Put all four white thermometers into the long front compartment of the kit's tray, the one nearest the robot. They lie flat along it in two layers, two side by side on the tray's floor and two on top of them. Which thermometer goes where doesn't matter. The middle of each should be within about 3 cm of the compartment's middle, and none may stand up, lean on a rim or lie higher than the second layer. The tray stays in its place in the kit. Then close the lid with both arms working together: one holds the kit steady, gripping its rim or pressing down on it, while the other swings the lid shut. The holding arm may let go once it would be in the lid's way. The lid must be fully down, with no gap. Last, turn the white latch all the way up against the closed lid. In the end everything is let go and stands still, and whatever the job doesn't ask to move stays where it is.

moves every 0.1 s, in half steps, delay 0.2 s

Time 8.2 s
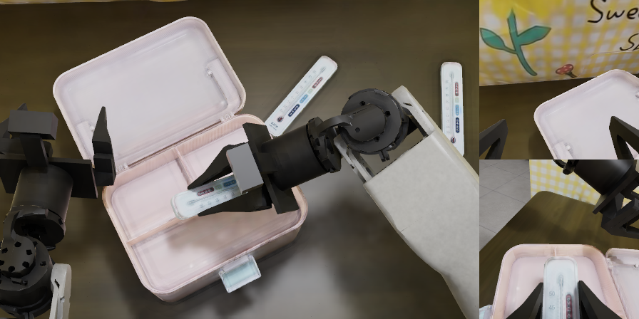C573 R485713304414542472464488593029e593705231 L448713333508535593600501491090e441706174

R485500481503492492490
R487496485504492494490
R491492489504494496490
R494494494
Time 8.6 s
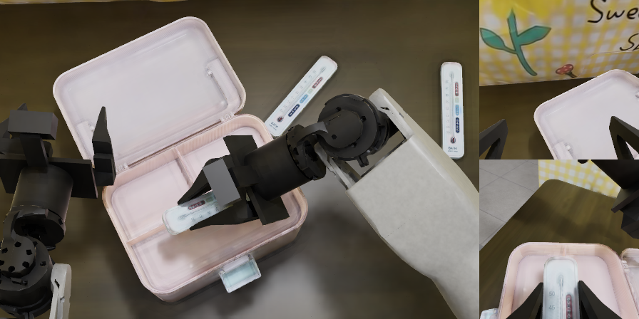C573 R482716301419550469459490591029e593705233 L448713333508535593600501491090e441706174

R496500496
R498504496
R498506496
R498502496
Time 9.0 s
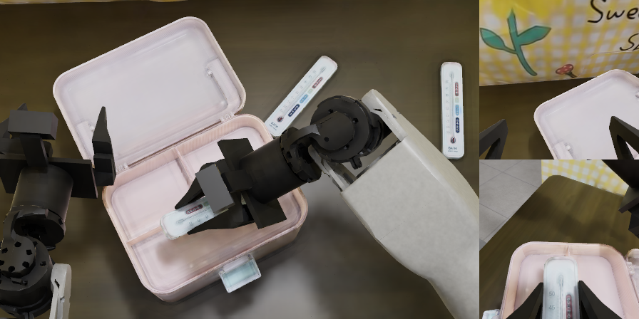C573 R482717300421552469458491590029e593705234 L448713333508535593600501491090e441706174

R496494496
R496490496
R496490494
R496490494
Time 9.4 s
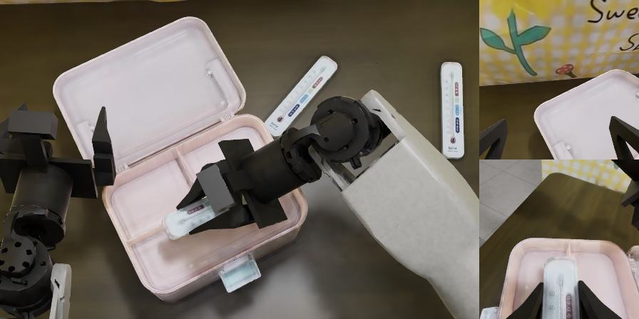C573 R482718300421553469458491590029e593705234 L448713333508535593600501491090e441706174

R496490496
R498494498
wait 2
R497512490
R495524480
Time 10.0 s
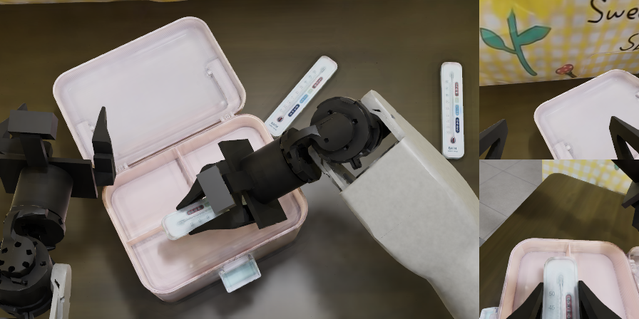C573 R482718300421553468458490590029e593705234 L448713333508535593600501491090e441706174

R497536482
R499542490
R500532504
R501524508
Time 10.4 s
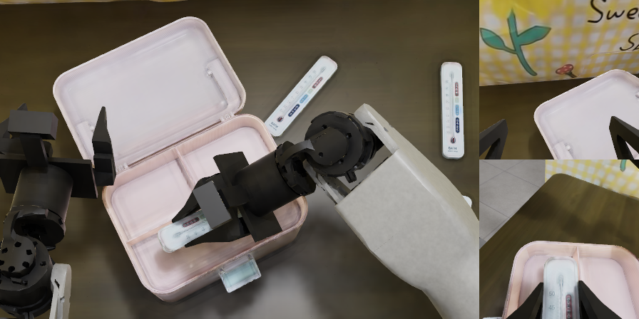C573 R481722297421552467456489589029e593705232 L448713333508535593600501491090e441706174

R495510510
R491502517
R493498512
R494496506
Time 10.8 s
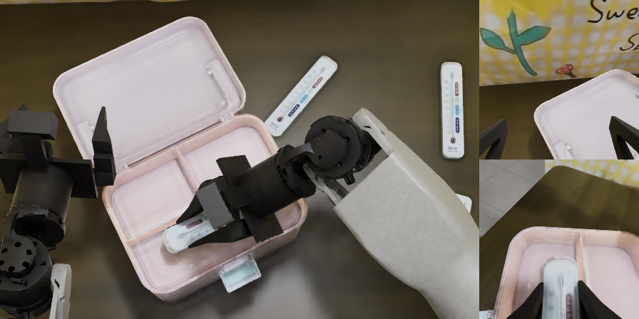C573 R481727298421552468457491590029e592706231 L448713333508535593600501491090e441706174

R498500502500500500514
R500500502500500500513
R500500502500500500512
hold
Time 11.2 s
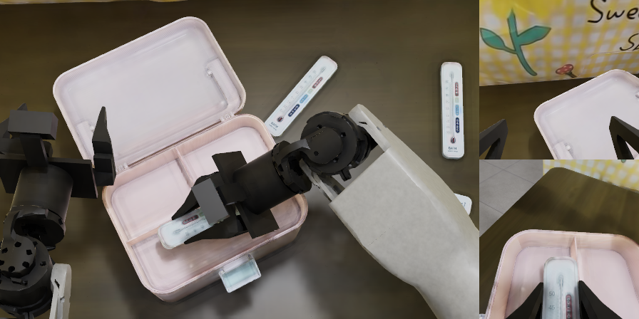C573 R480726299421552468457490590034e591706232 L448713333508535593600501491090e441706174

hold
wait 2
R509480521498506498500
R519458543496510494500
R528456562498512494535
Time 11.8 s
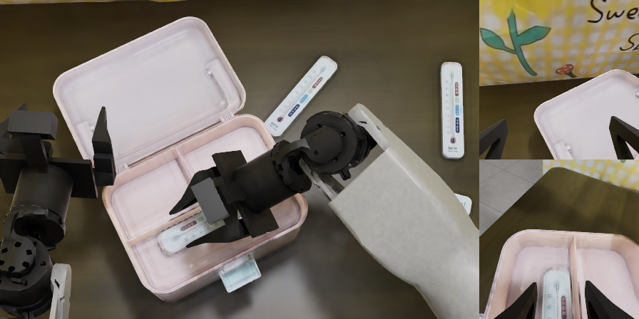C573 R480726299421552468457490590040e591706233 L448713333508535593600501491090e441706174

R531464570500512496535
R530476566498514496521
R519488539498510496500
R521494539498508498500
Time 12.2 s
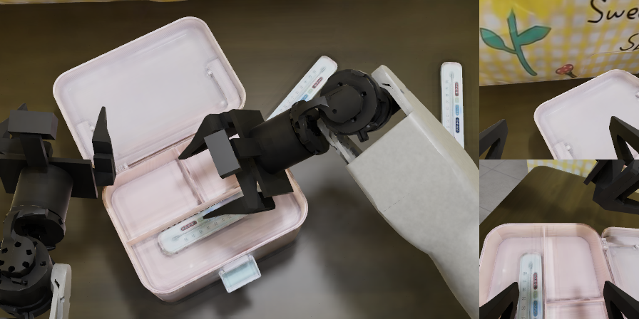C573 R485719312420554475465492593073e592704238 L448713333508535593600501491090e441706174

R526496552500510500500
R535496568500514498500
R523494549502510498500
R521498545502508500500
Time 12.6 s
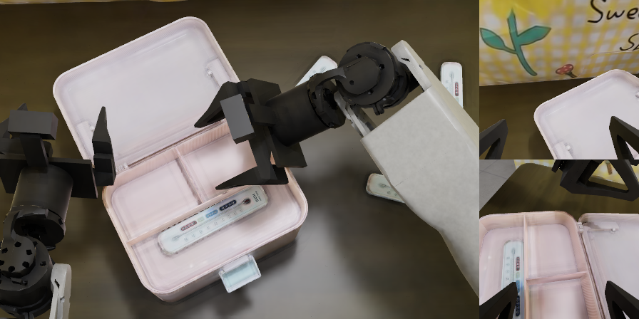C573 R490718321419555479471494595075e592703242 L448713333508535593600501491090e441706174

R526506552502510502500
R532512566504512502500
R525508544502508502500
R523510543504506502500
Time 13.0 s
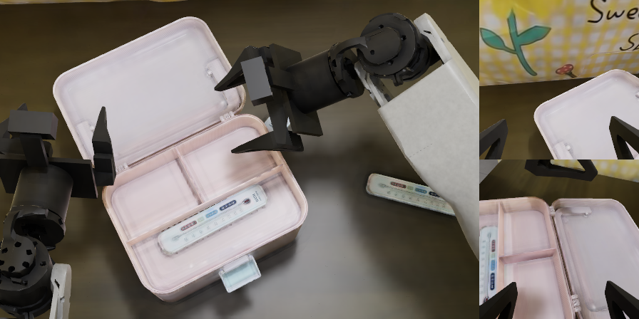C573 R495718331418555486478492597075e592702245 L448713333508535593600501491090e441706174

R525520548506506502500
R532528560506508502500
R525520540502506502500
R524528530502502498500
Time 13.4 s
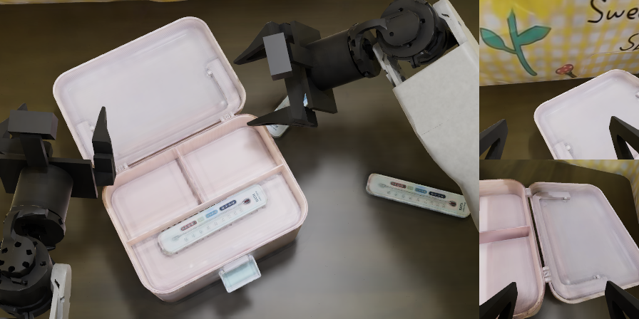C573 R500721341416554491482488598075e591701248 L448713333508535593600501491090e441706174

R526544528504498496500
R530556532504496494500
R524540523
R516540505497494490500
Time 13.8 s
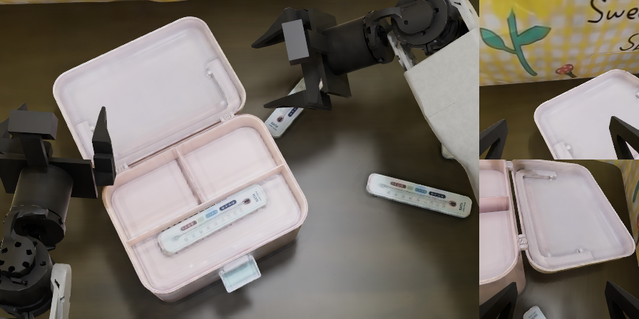C573 R506728348417555494483486598075e591700251 L448713333508535593600501491090e441706174

R514544495495488484500
R514548495495488484500
R516536501497494488500
R512528497495494490500
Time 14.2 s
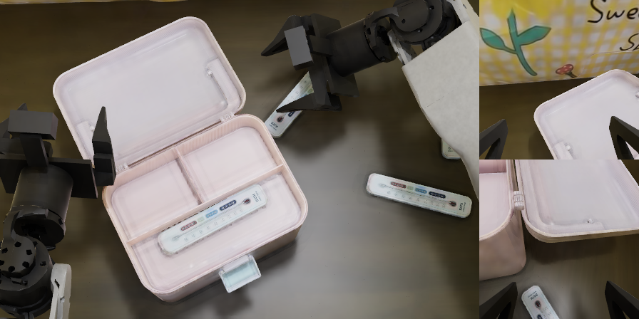C573 R509738349422562488477489597075e590699254 L448713333508535593600501491090e441706174

R508524493493494490500
R504520494495494490500
R504516494497496492500
R502514494498496494500
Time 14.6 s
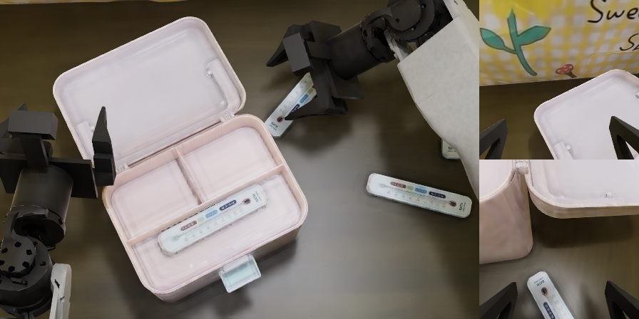C573 R511743348428567483472494596075e590698257 L448713333508535593600501491090e441706174

R504514494496496494500
R504514496495498492500e509490513
R502514496497498492500e511488513
R506508498
